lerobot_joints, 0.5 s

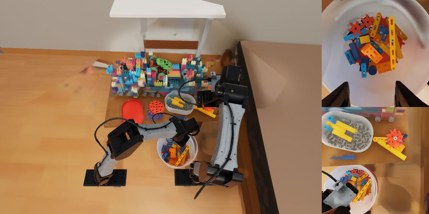R joints -12 77 98 -84 -6 -12, 274 -272 609, 47 0 -88, 1 -100 1, 98. L joints -65 120 85 -44 -6 -25, 200 -157 322, 17 -14 -98, -64 -77 0, 44. Camera -122 -49 1233, 50 -1 -86, -1 -100 0
{"right_j1.pos": -12.2, "right_j2.pos": 76.7, "right_j3.pos": 98.0, "right_j4.pos": -83.7, "right_j5.pos": -5.9, "right_j6.pos": -11.8, "right_grip.pos": 100, "left_j1.pos": -64.6, "left_j2.pos": 120.0, "left_j3.pos": 85.0, "left_j4.pos": -43.7, "left_j5.pos": -5.5, "left_j6.pos": -24.5, "left_grip.pos": 45}

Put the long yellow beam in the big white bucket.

{"right_j1.pos": -12.2, "right_j2.pos": 76.7, "right_j3.pos": 98.0, "right_j4.pos": -83.7, "right_j5.pos": -5.9, "right_j6.pos": -11.8, "right_grip.pos": 100, "left_j1.pos": -64.5, "left_j2.pos": 120.0, "left_j3.pos": 84.4, "left_j4.pos": -43.4, "left_j5.pos": -5.5, "left_j6.pos": -24.5, "left_grip.pos": 45}
